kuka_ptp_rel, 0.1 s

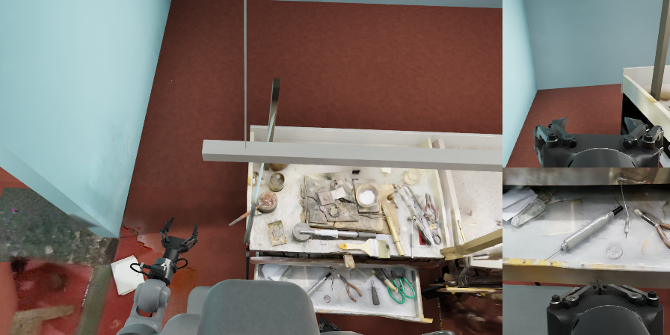R joints -60 24 -71 97 60 41 43, 145 -328 -195, 65 6 -76, 9 -100 -1, 0. L joints 98 -73 -34 -129 -12 18 2, 417 210 142, 95 -16 -28, -17 -98 -1, 89. Camera 41 -25 1294, 46 0 -89, 3 -100 1

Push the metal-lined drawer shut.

R: PTP_REL {A1 -1.17, A2 0.71, A3 3.02, A4 -1.12, A5 -0.89, A6 -0.37, A7 -0.39}
